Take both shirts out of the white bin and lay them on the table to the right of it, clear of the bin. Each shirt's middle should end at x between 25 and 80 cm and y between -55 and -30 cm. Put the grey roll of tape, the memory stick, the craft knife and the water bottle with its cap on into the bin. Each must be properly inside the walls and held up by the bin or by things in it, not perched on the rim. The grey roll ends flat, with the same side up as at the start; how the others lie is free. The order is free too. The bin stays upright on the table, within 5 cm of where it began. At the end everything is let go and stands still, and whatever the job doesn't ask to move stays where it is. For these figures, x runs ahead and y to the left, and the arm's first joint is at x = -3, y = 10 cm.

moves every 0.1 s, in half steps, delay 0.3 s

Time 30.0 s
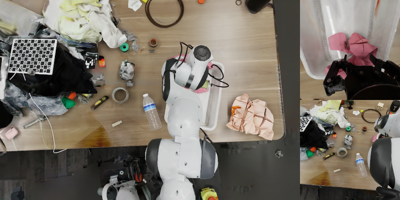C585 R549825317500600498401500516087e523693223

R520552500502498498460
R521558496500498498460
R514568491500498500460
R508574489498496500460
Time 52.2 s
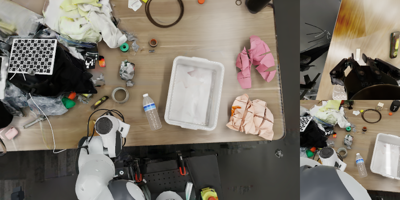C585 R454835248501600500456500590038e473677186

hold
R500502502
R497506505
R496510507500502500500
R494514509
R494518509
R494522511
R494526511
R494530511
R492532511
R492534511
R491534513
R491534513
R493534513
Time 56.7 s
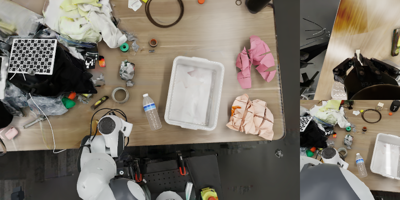C585 R461833251502600503451499587014e476674186

R597386483493470503490
R586404481493472503490
R578420479493474503490
R573434480493476503490
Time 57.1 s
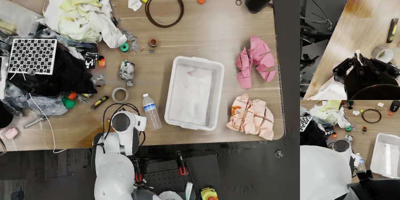C585 R476819255503600503440499580014e488664183

R575444485493478503490
R578454487493478503490
R582462490496478501490
R587470493496478501490
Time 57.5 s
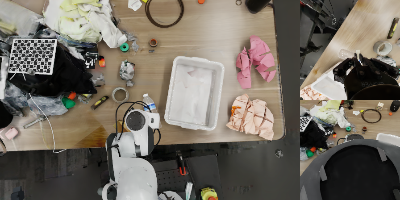C585 R491807255502600503429499571014e502656178

R591476496496478501490
R592482499496478501490
R594488501496478501490
R594490501496478501490
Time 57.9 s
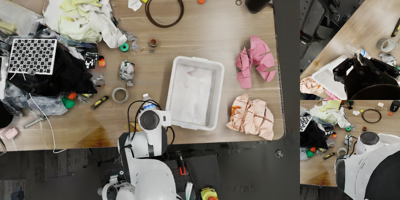C585 R501803256501600503423499564014e510653177

R594494501494478501490
R591498502496480501490
R591502504496480501490
R588510508496480501490
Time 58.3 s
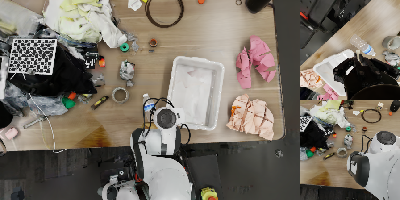C585 R515802257501600503417499555014e516653177

R590520510496480499490
R587532514496478499490
R584544517496478497490
R581556521497478495490
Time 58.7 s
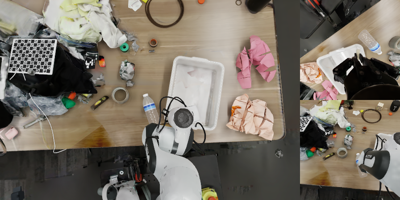C585 R529803257500600503411498546014e518653179

R579564522497478495490
R575572522497478493490
R573578523497480495490
R571580523497480495490
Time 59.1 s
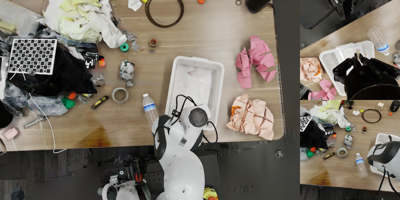C585 R540808257498600502407497536014e518656185

R570580525499480496490
R552560523499486496490
R546556524500488498490
R538550524500488498490
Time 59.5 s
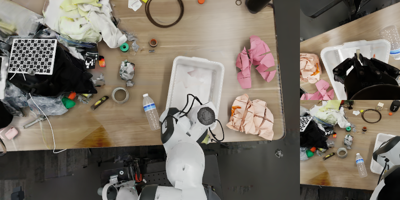C585 R551819258499600501403499525014e519663197

R536548524500488498490
R530536521500492498490
R523536519
R514532519
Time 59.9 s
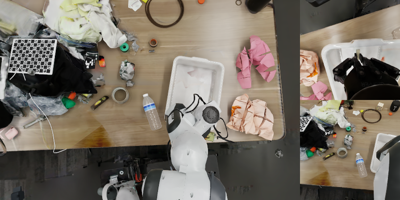C585 R556826259499600500402499519014e522668204

R510532518
R511530517
R511528515500498498490
R511526515
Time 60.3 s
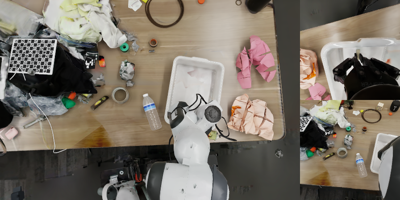C585 R559830259499600500401499517014e524671208

R511526515
R511524517
R511518515
R511512515
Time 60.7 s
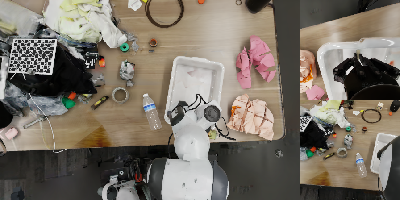C585 R559834260499600500401500515014e525674210

R509508514
R507504516
R507504514
R506504511
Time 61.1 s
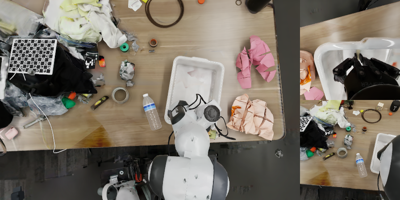C585 R560836260500600500401500515014e525676212

R505504507
R504502503
hold
hold
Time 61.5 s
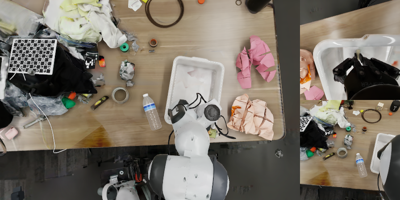C585 R560836261500600500401500516014e525676212

hold
hold
R500498498500500500533
R500496498500500500533
R500496498500500500532
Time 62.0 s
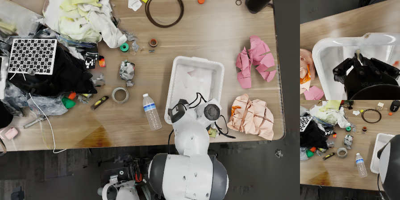C585 R561837262500600500401500516014e525677213

R500494498500500500524
R482464500502504500515
R461436502502506500506
R422406504502514502500
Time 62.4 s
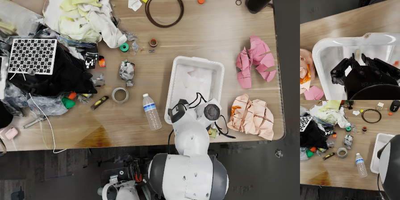C585 R561837262500600500401500516041e525676212

R383386502499520504500
R395406493499516506500
R387406485497516505500
R390406477497520505500
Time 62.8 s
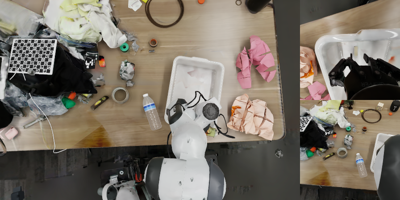C585 R556829265501600502402501520048e521672208

R394408478495522505500
R392412480496522507500
R396422479496520507500
R403432476494520507500
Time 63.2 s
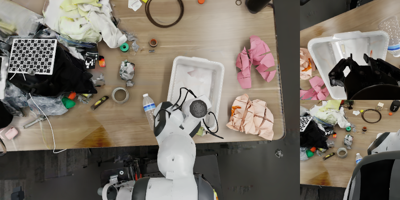C585 R541816267501600504404500528048e514664197

R407444477495518505500
R404452478495518503500
R402468482495516503500
R400480481495516503500
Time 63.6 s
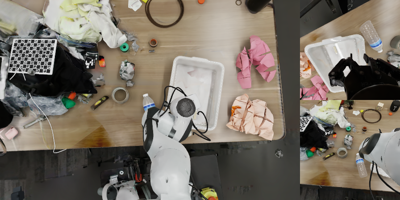C585 R526806268499600505407497536048e512658188

R401496484493516503500
R403506486494514501500
R402514490494516501500
R401522496496518501500
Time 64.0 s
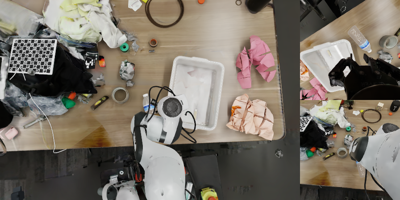C585 R512802269497600506410495542048e510656183

R402530500496520499500
R403536505496520499500
R405540507496520497500
R404542511498518498500
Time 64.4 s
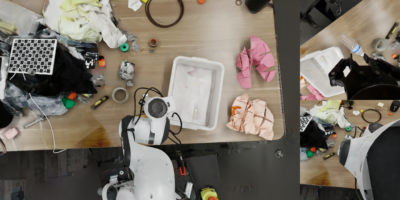C585 R497803268495600505412493548048e506657183

R406544511498518498500
R403544513498518498500
R403544513498520498500
R403544513500520498500
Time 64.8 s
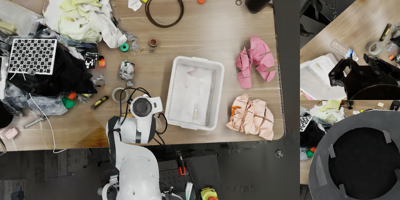C585 R485807269495600505416493553048e499660185

R403544513500520498500
R403544513500518498500
R403544513500518498500
R401544512500518498500
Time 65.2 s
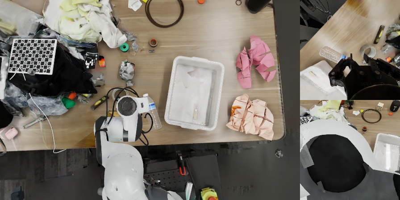C585 R471811270495600505420493560048e491664187

R401544512500520500500
R401544512500520500500
R401544512498518500500
R402544510498518500500
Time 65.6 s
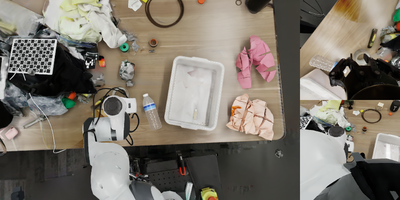C585 R456817272494600506425492566048e483671189

R404542509498518500500
R413538505496516499500
R426534503496514499500
R449526500496512497500
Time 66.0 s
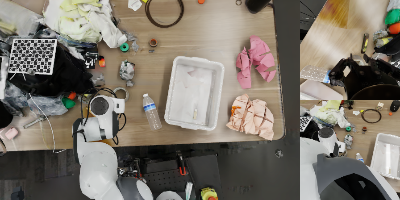C585 R443821274494599508430490571048e476677190

R459522500496510499500
R464518497494510499500
R466516495494510499500
R467514493494508499500
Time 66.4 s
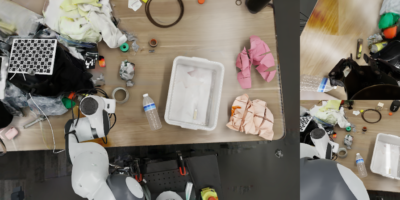C585 R434825275494599509433489573048e471682190

R469514492494508499500
R471514490494508499500
R473514490496508499500
R473514490496508497500
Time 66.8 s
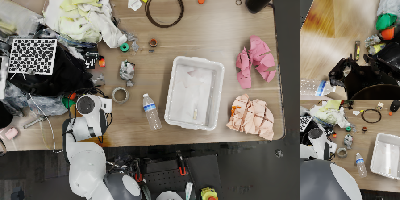C585 R430826276494599509435489575048e469685190

R478512489496506497500
R482510490495506497500
R488508489495504497500
R494506491495504497500
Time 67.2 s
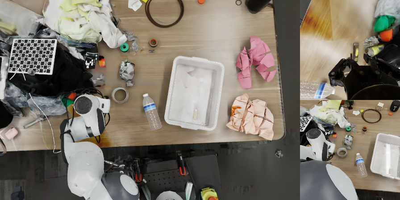C585 R428827276494599509436489576048e468686190

R496504491495504497500
R496504491495504497500
R497504493
R498502498
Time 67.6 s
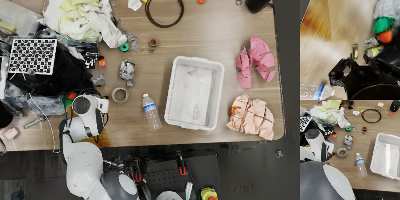C585 R427828275494599508436490576048e467687190

hold
hold
hold
hold
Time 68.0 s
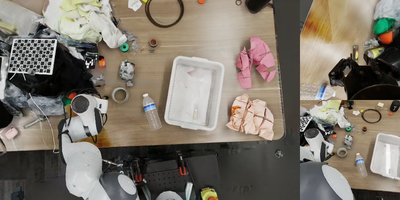C585 R426828275495600507438491578048e466687190

hold
hold
hold
hold
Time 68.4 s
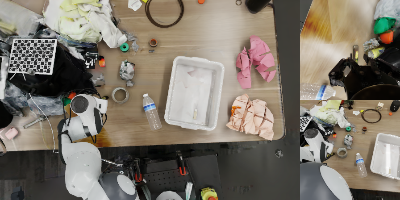C585 R426828275495600507437492578048e466688190

hold
R502514500500496502500
R504526503500494502500
R504534503502492502500
R501538504502492502500
R498536508502492502500
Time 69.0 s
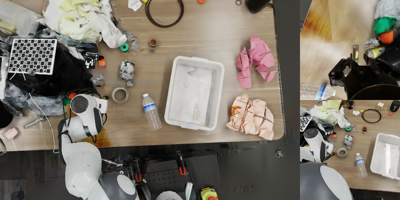C585 R426829275496600507437492577048e466688190

R494530511503492505500
R491528513503492505500
R492526511503494505500
R492524511503494505500
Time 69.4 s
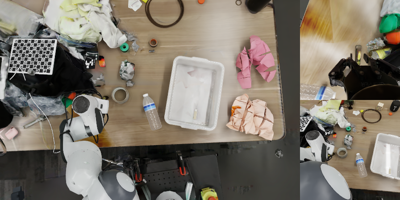C585 R428834274497600506436494576048e465691191

R492520511503496507500
R492514509503496507500
R492508509503496507500
R492504509503496507500
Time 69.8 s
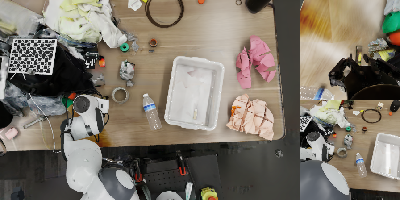C585 R428836274497600506435494575048e465693192

R492504509503496507500
R493504507503496507500
R495504505503498505500
R495502503
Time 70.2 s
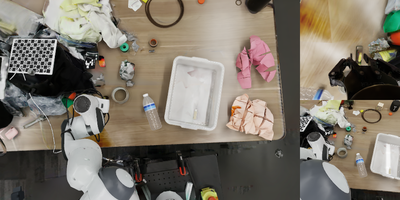C585 R427837275497600506434493575048e465693193

hold
hold
hold
hold
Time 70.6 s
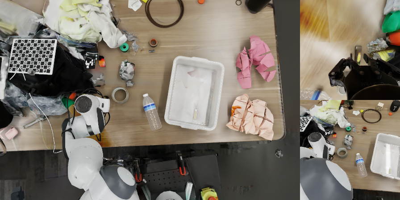C585 R427837276495600507434491574048e465694194

hold
hold
R502500498500500500460
R502500498500500500460
R502500498500500500460
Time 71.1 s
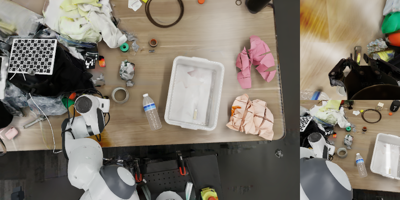C585 R427837276494600507434491574048e465694194

R502500498500500500465
R502500498500500500475
R502500498500500500475
R502500498500500500475
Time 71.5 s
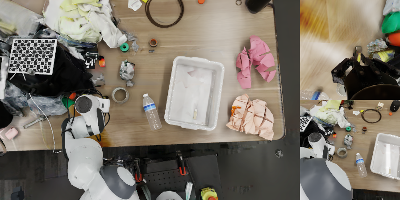C585 R427838276494600507434491574025e465694194

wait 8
R504466499
R506430499
R512384500
R516344499
R536332493
R555336491494498499490
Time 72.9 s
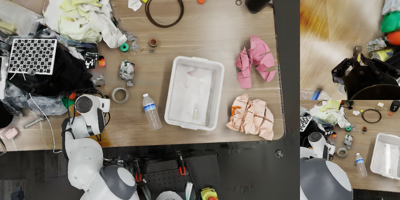C585 R427834277494599509434489575025e467690192

R578372489493494496490
R590406490493486496490
R597442493495482497490
R601464496495480497490
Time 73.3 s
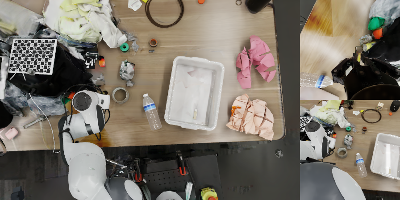C585 R432812280493599510433488573025e473679188

R602478503495480497490
R600480508496478497490
R598480512498478498490
R595480513498480498490
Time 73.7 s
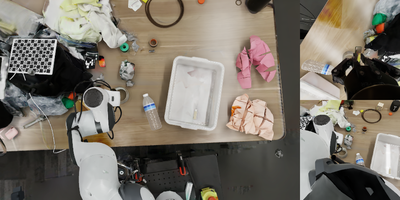C585 R446807280493599507427490568025e481671187

R593480513500480500490
R591480515500480500490
R591480515500480500490
R589480514500480500490
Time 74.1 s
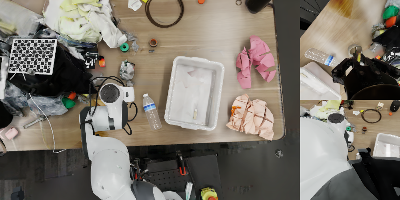C585 R461807283494600506421491561025e486669190

R587480516500480500490
R587482516500478500490
R587482516500478500490
R589482516500478500490
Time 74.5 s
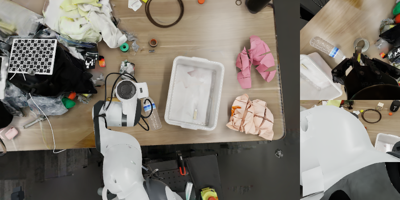C585 R475807285493600505416492553025e492667193

R589482516500480500490
R589482516500480500490
R589482516500480502490
R587482514498480502490
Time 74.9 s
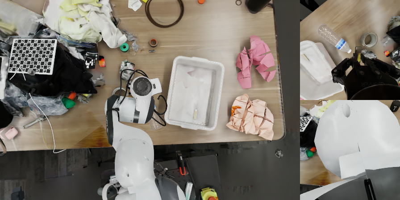C585 R487807288493600505412491546025e497667195

R587482514498480502490
R587482516498480502490
R584482517498478502490
R583480521496478501490
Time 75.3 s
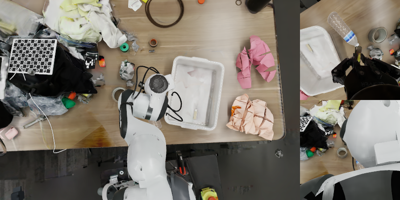C585 R503807290493600505407491537025e503667198

R585484524496478501490
R587486526496478501490
R586498528496478499490
R588510528496478499490
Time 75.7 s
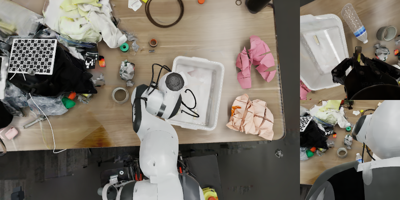C585 R515807292492600505405491529025e508667200

R586528530496482499490
R582540529496486499490
R574556529496492499490
R565566530
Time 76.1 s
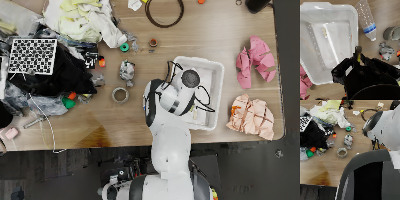C585 R530807294491600504402490519025e513668203

R555574532
R550580535
R536558534
R532556533
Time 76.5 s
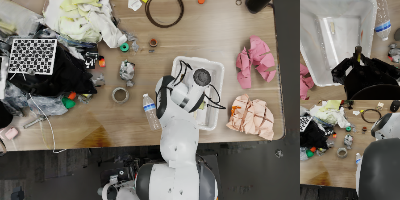C585 R539814294491600502402491516025e517673209

R528550534
R526546534
R522534531
R517532528
